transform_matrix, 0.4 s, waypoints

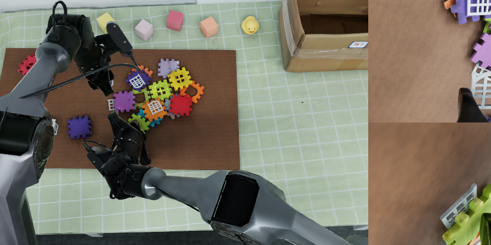R 334 138 33, 72 -1 -69, 61 49 63, 0. L 425 204 93, 2 -7 -100, -87 -49 2, 27. Camera -3 24 971, 34 -1 -94, -2 -100 0
right matrix: -0.330 0.607 0.723 0.334 0.872 0.490 -0.013 0.138 -0.362 0.626 -0.691 0.033; gripper: 0.000
left matrix: 0.494 -0.869 0.020 0.425 -0.867 -0.494 -0.070 0.204 0.071 0.018 -0.997 0.093; gripper: 0.027

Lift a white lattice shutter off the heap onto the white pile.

right matrix: -0.335 0.625 0.705 0.332 0.868 0.496 -0.028 0.134 -0.367 0.602 -0.709 0.024
left matrix: 0.477 -0.878 0.027 0.388 -0.875 -0.478 -0.078 0.264 0.081 0.014 -0.997 0.083; gripper: 0.016
